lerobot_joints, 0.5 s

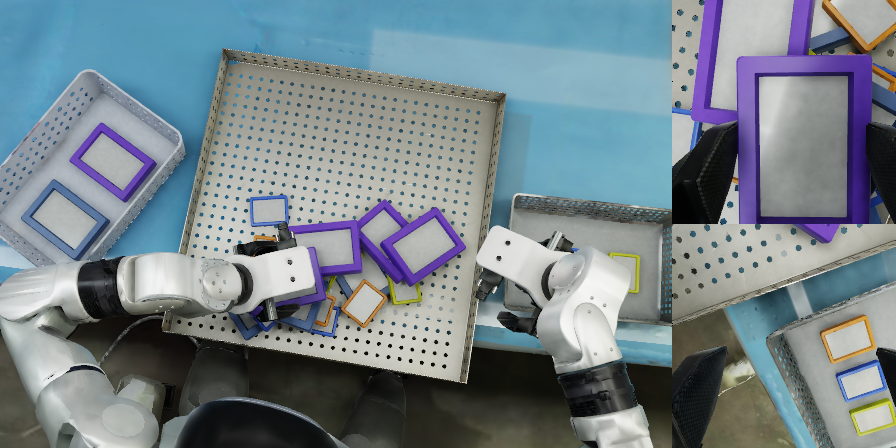R joints -61 -76 52 -4 12 43 77, 279 -228 111, 4 17 -98, 97 -25 0, 85. L joints -45 55 -44 -36 -75 70 13, 222 47 62, 27 -44 -86, -89 -45 -5, 65. Camera 135 -35 966, 19 5 -98, 25 -97 0
{"right_j1.pos": -60.8, "right_j2.pos": -76.1, "right_j3.pos": 51.7, "right_j4.pos": -4.4, "right_j5.pos": 11.7, "right_j6.pos": 42.7, "right_j7.pos": 77.5, "right_grip.pos": 100, "left_j1.pos": -45.3, "left_j2.pos": 54.7, "left_j3.pos": -43.7, "left_j4.pos": -36.4, "left_j5.pos": -75.1, "left_j6.pos": 69.6, "left_j7.pos": 13.4, "left_grip.pos": 77}

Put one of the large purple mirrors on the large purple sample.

{"right_j1.pos": -60.8, "right_j2.pos": -76.1, "right_j3.pos": 51.7, "right_j4.pos": -4.4, "right_j5.pos": 11.7, "right_j6.pos": 42.7, "right_j7.pos": 77.5, "right_grip.pos": 100, "left_j1.pos": -51.8, "left_j2.pos": 57.8, "left_j3.pos": -40.9, "left_j4.pos": -37.5, "left_j5.pos": -91.4, "left_j6.pos": 72.3, "left_j7.pos": 21.2, "left_grip.pos": 61}
